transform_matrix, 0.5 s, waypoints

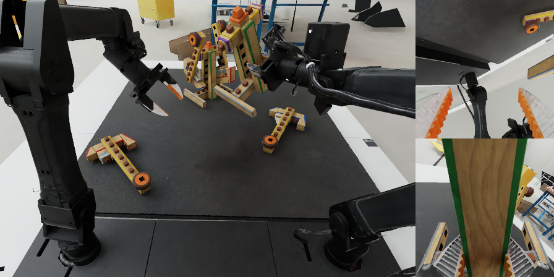R 364 -114 332, 82 55 -16, 55 -67 49, 31. L 306 116 240, -18 -71 -69, 78 -53 34, 63. Camera -218 11 557, 77 0 -64, 1 -100 1
right matrix: -0.162 0.554 0.817 0.364 0.489 -0.674 0.554 -0.114 0.857 0.489 -0.161 0.332; gripper: 0.031
left matrix: 0.604 0.777 -0.176 0.306 0.472 -0.527 -0.707 0.116 -0.642 0.344 -0.685 0.240; gripper: 0.063

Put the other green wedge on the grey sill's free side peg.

right matrix: -0.053 0.282 0.958 0.404 0.311 -0.907 0.284 -0.114 0.949 0.313 -0.040 0.331; gripper: 0.019
left matrix: 0.600 0.782 -0.170 0.307 0.495 -0.529 -0.689 0.121 -0.628 0.329 -0.705 0.236
